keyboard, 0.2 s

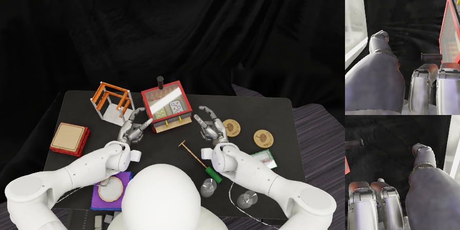R 93 929 479, -83 -26 50, -25 -63 -74, 80, tips -59 -53 202, -59 -147 199, -28 -76 99, -8 -78 92, 10 -84 81. L -108 965 484, 89 -6 46, -35 57 74, 95, tips -58 47 200, -61 161 198, -19 77 101, 2 79 94, 20 86 84. Camera 1165, -1 89 46, 100 1 0

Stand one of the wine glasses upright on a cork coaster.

R> d20 r34 s32 k4 q1 j12 x1 L> a39 f8 s18 k9 e1 j9
